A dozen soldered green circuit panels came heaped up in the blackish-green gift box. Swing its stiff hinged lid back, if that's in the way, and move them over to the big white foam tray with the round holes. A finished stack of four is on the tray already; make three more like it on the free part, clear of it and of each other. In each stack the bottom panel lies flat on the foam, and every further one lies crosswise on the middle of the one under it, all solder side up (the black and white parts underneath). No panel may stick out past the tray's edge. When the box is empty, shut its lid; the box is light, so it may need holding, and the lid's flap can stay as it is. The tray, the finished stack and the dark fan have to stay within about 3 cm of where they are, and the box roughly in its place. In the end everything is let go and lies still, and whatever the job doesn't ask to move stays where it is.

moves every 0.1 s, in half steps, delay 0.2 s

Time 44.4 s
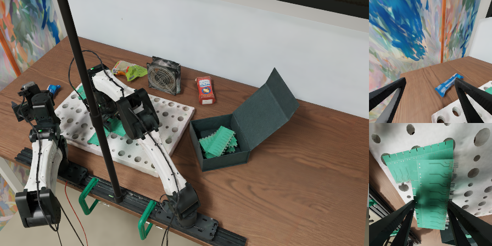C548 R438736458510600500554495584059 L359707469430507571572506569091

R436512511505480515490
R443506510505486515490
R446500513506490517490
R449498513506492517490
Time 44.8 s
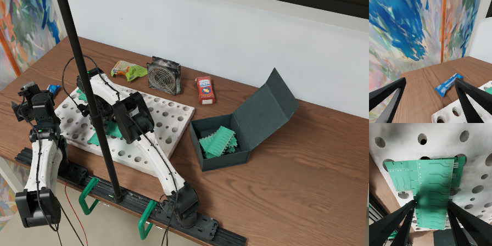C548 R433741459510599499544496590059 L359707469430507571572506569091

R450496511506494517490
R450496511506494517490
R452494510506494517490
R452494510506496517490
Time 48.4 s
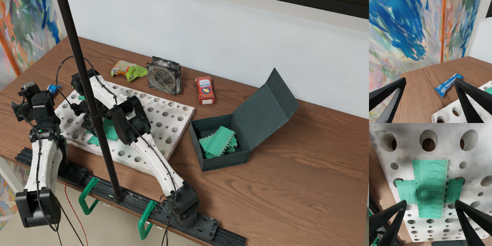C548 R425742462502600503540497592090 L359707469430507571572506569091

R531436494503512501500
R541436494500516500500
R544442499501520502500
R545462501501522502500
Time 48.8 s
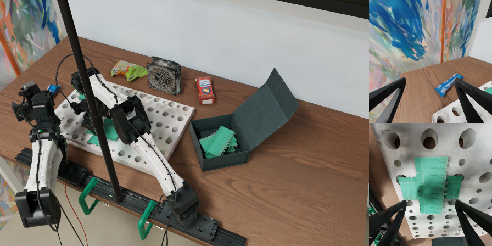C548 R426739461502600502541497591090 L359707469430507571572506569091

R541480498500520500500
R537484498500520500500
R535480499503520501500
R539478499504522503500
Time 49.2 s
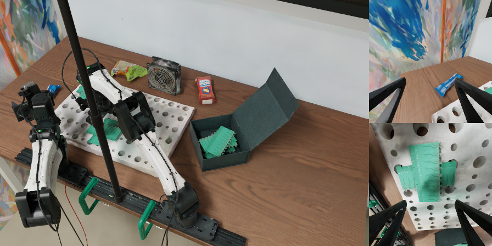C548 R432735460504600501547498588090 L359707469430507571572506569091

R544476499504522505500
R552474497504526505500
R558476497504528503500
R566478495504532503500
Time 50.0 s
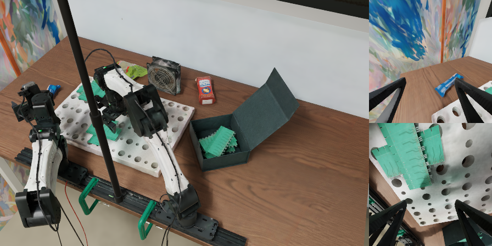C548 R447735458504600501565497576090 L359707469430507571572506569091

R594482488504546505500
R574484489504538503500
R574486487502538504495
R575490486502538504495
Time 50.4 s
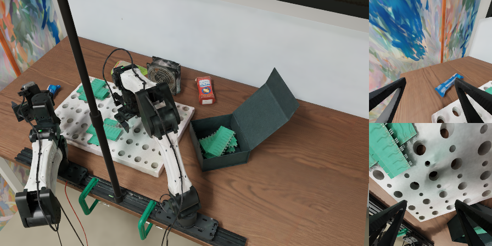C548 R462734456503600501579496561090 L359707469430507571572506569091

R577492485502538504500
R581490488504540503500
R582490485504542503500
R577490485504538503500
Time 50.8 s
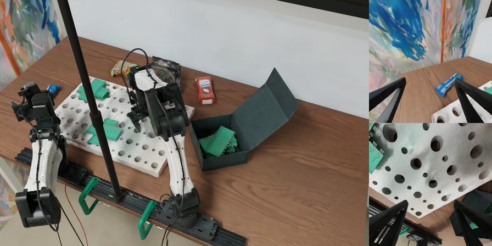C548 R474733455503600501588497547086 L359707469430507571572506569091

R579490484504540503500
R582492485504540503500
R575492486504538503500
R577492485504538503500
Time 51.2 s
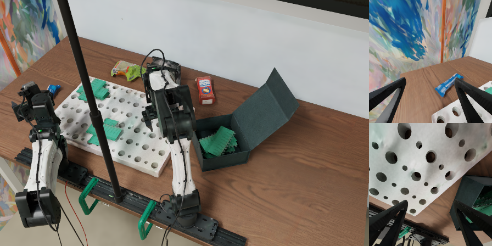C548 R486733453503600501596497529086 L359707469430507571572506569091

R580492482504540503500
R576494483504538503500
R576494483504538503500
R578494483504538503500
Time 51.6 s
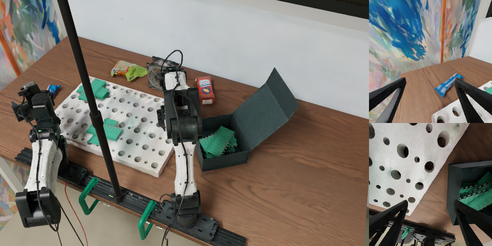C548 R500732451503600501599497510086 L359707469430507571572506569091

R574494482502536504500
R576494483504538503495
R578496483504540503495
R572494483504536503500
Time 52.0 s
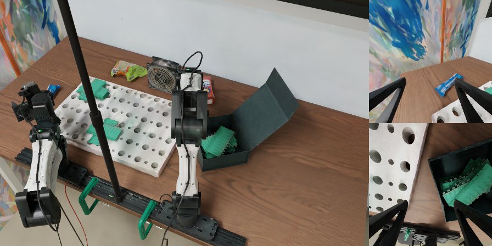C548 R512732449502600501600498492085 L359707469430507571572506569091

R574494482503538501500
R576494483504538503500
R573494485504536503500
R567510488503536501500
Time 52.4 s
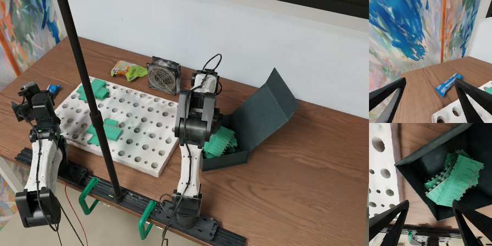C548 R525732447502600501596499474081 L359707469430507571572506569091

R556524493503532501500
R550534494501530502500
R536538487497524504500
R519544484494516505500
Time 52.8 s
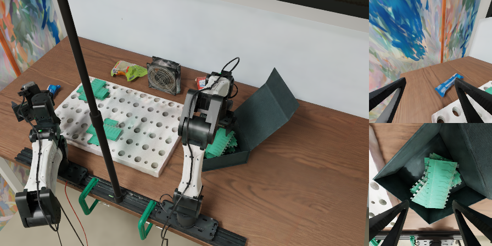C548 R536733447503600505591499458081 L359707469430507571572506569091

R506544486495510504500
R500544487495508504500
R499540485494508505500
R499536485494508505500
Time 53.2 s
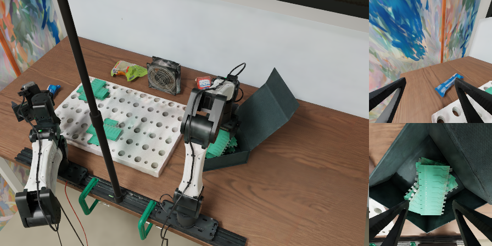C548 R540737446503600505588500453081 L359707469430507571572506569091

R502536486495508503500
R502536486495508503500
R502536486495508503500
R502530486493506503500
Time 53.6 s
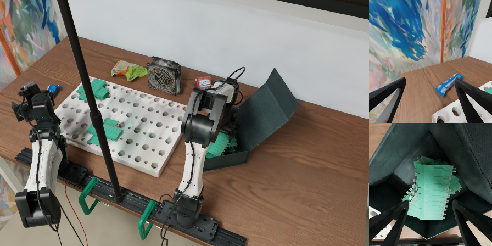C548 R539740446503600505588500453081 L359707469430507571572506569091

R501524484493506503500
R502518486495506503500
R502516486495506503500
R502516486495506503500
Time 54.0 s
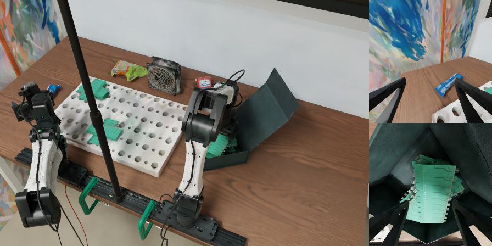C548 R539742446502600505588500453081 L359707469430507571572506569091

R502516486495506503500
R501514488496506502500
R501510493
R501506493
R501504493
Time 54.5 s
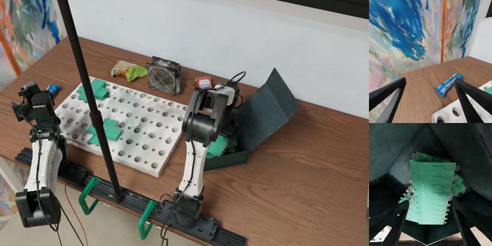C548 R539744445501600504587501451081 L359707469430507571572506569091

R502504495
R502504495
R502504495
R503502496
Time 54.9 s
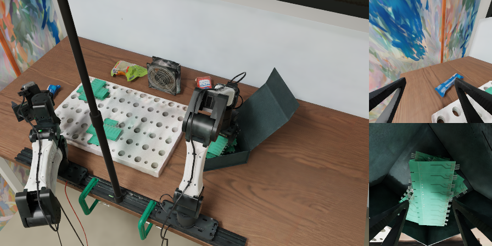C548 R539744445501600504587502450081 L359707469430507571572506569091

R503502496
R503502496
R503502496
R503502496
R504500498
R504500498
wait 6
R502500499499500498467
R504500498499500498467
R505500497499500498485
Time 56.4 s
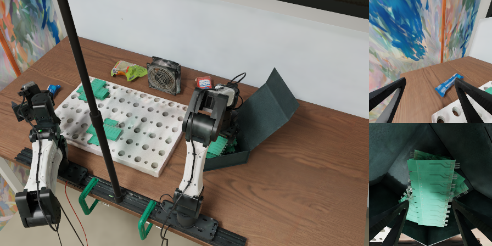C548 R539744445500600504586502450081 L359707469430507571572506569091

R505500497499500498490
R504500498499500498490
R504500498499500498490
R501472502
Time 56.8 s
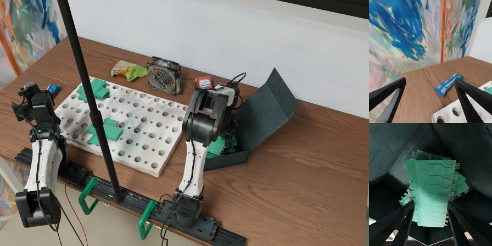C548 R539744445500600504587502450059 L359707469430507571572506569091

R498444505
R467418518
R434396547513498500490
R407414551518498500490
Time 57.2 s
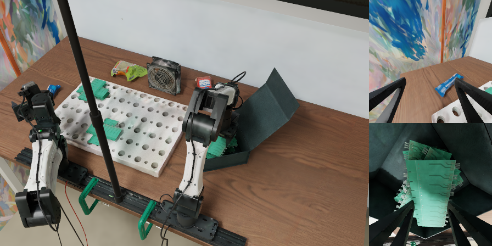C548 R539742442501600497586497450059 L359707469430507571572506569091

R394432555525498501490
R391448546526502503490
R416456533523504507490
R414464524520504508490
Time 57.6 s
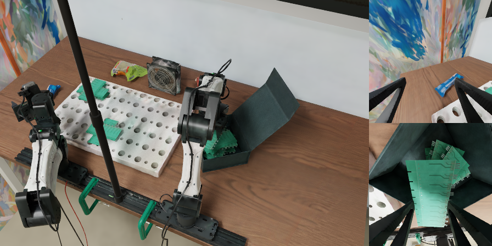C548 R529735445505600495588493453059 L359707469430507571572506569091

R405468523517504507490
R388470525517502507490
R408470522518502509490
R410470521517504512490
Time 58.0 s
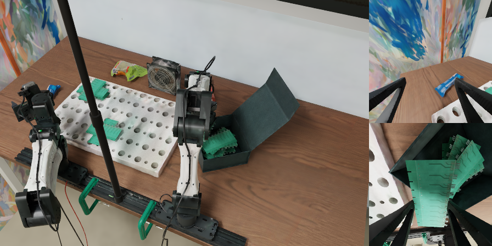C548 R518734447508600497588492454059 L359707469430507571572506569091

R403470520516504510490
R387470523516502510490
R406470521517502512490
R409470524515504513490
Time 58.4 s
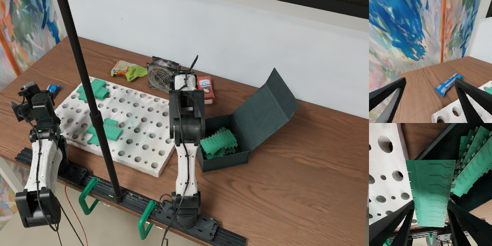C548 R507734448510600498589490455059 L359707469430507571572506569091

R402470527515504513490
R384472531515502513490
R403476524512502512490
R406478521511502513490
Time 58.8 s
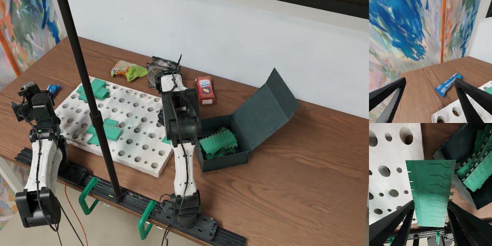C548 R496734449511599501589491456059 L359707469430507571572506569091

R399476522511502513490
R382474523511502513490
R401474516509502514490
R403476515509504514490
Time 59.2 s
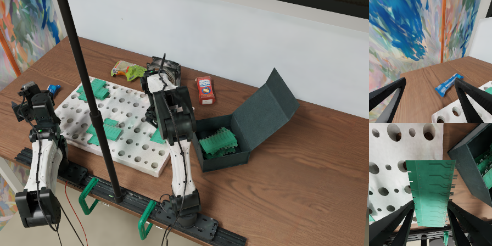C548 R485734451512599504590490457059 L359707469430507571572506569091

R398476513509502514490
R382476517508500512490
R402476509506500513490
R403476511507502514490
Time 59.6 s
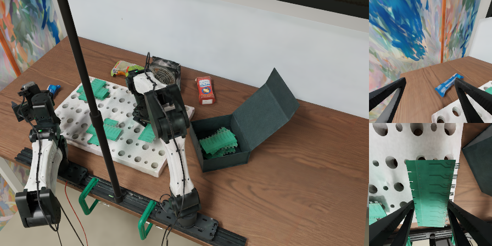C548 R474734453513599505590490458059 L359707469430507571572506569091

R398476509507502514490
R399476511507502514490
R389478504504500513490
R385478506504500513490
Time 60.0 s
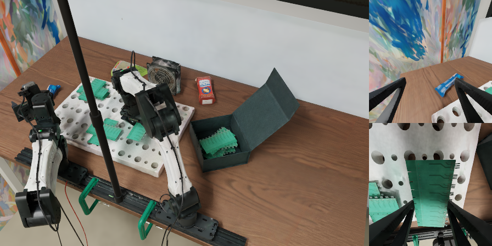C548 R463734455514599507590490459059 L359707469430507571572506569091

R382478508507500514490
R386478503505500515490
R398476500504502513490
R405476501504502513490
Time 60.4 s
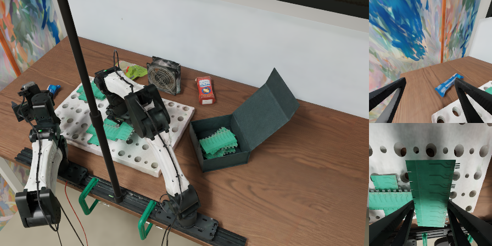C548 R450735457516598508591489460059 L359707469430507571572506569091

R412478498504502513490
R418480495503500516490
R424482494503500516490
R427484495502500514490
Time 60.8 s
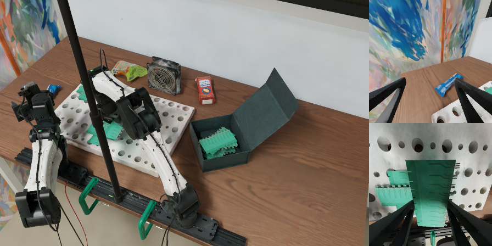C548 R440735459517598509591488460059 L359707469430507571572506569091

R429490494501500515490
R429496494501500515490
R433504494500500513490
R436508495501500515490
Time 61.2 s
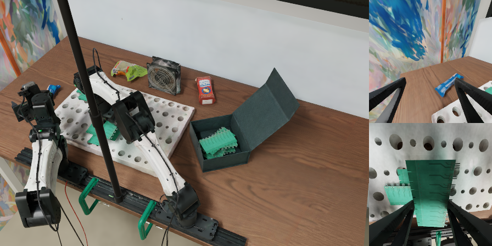C548 R435736460517598510591489460059 L359707469430507571572506569091

R440510495501500515490
R449498491501500515490
R451494490501500515490
R451492490502500517490
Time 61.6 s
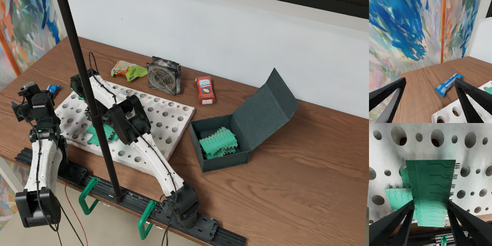C548 R431741462517598509591488460059 L359707469430507571572506569091

R451494490502498517490
R451498490501498515490
R454502487500498513490
R455504489500498513490
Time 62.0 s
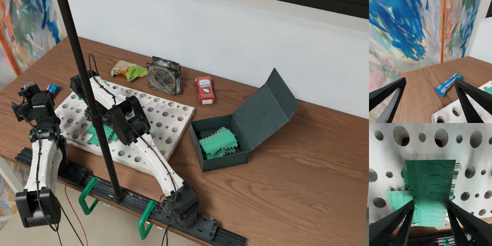C548 R430742463517598510591489460059 L359707469430507571572506569091

R455498489500498513490
R457492485498498514490
R457488485498498514490
R456482486501498515490
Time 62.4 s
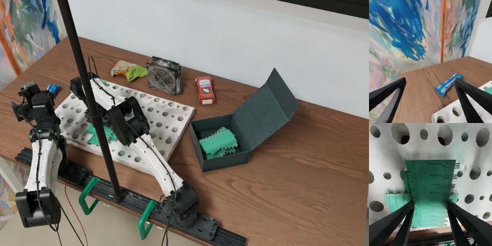C548 R430745463517598510591488460059 L359707469430507571572506569091

R456482486501498515490
R457482485499498516490
R462484485498500514490
R472488489497500512490
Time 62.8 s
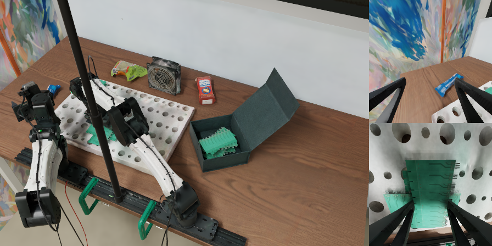C548 R428745463516598511591489460059 L359707469430507571572506569091

R486494494499502507490
R496498495
hold
hold
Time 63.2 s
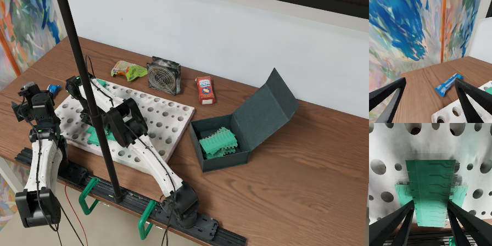C548 R424744462511599510592494460059 L359707469430507571572506569091

hold
hold
R502498499500498500533
R502498499500498500533
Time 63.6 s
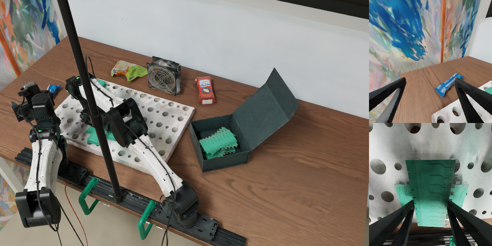C548 R424744462511599510591494460059 L359707469430507571572506569091

R500496500500498500518
R500492500
R499492503
R499492503
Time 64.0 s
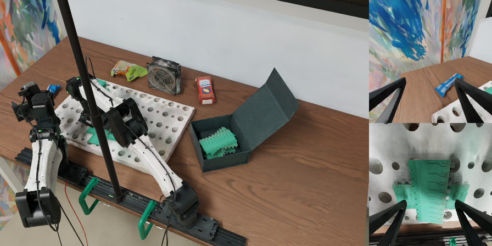C548 R425745461512599509591493460090 L359707469430507571572506569091

R498484501503500501500
R497476504504500505500
R497466504505500506500
R499456503507500505500
R511436499506502504500
R525424497504504503500
R537436498503506501500
R540446505503508501500
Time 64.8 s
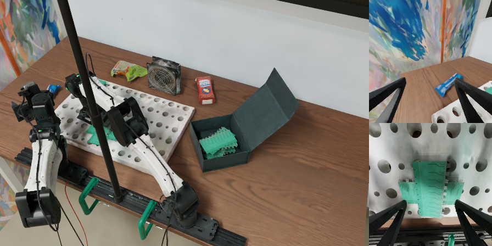C548 R425740461511599510591494460090 L359707469430507571572506569091

R544466503500508500500
R546486507499510498500
R546498504499510498500
R540496505502508499500
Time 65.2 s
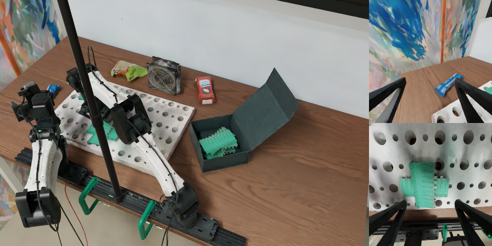C548 R429732459510599510591495458090 L359707469430507571572506569091

R546490503503510501500
R546486504503510501500
R555486505503512501500
R560490505503512501500
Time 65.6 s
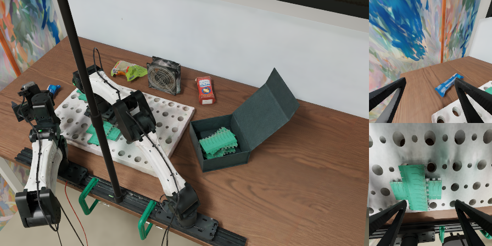C548 R434733458511599509590494456090 L359707469430507571572506569091

R569492500503514501500
R576492497503514501500
R584492495503516501500
R589490495504518500500
